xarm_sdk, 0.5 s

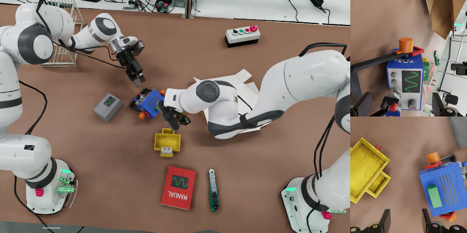R 275 42 143, 22 33 -92, 71 59 38, 46. L 441 201 93, -70 -56 -43, -23 -39 89, 81. Camera -200 1 1110, 43 3 -90, 8 -100 1
right.set_servo_cartesian([275.0, 41.9, 143.4, 157.4, -6.1, 132.2])
right.set_gripper_position(440)
left.set_servo_cartesian([441.0, 201.2, 92.7, 115.8, 8.3, -47.3])
left.set_gripper_position(781)

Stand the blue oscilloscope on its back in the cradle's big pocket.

right.set_servo_cartesian([304.4, 63.1, 147.2, 154.5, -1.9, 143.7])
right.set_gripper_position(445)
left.set_servo_cartesian([440.7, 201.3, 92.4, 115.8, 8.3, -47.3])
left.set_gripper_position(786)
